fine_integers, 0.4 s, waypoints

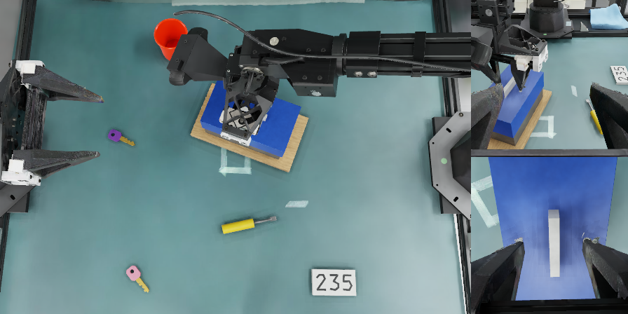R 74 -29 105, 0 0 -100, 94 -35 0, 45. L -1 179 267, 0 -99 -12, -100 0 0, 66. Camera -149 -7 769, 21 1 -98, 0 -100 -1
7382,-2862,10513,-25793,-17876,0,4528,-77,17932,26673,12967,-13024,11456,6600

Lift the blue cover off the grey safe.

7464,-2865,10611,-25805,-17894,-40,22,-77,17930,26682,12959,-13021,11463,6600
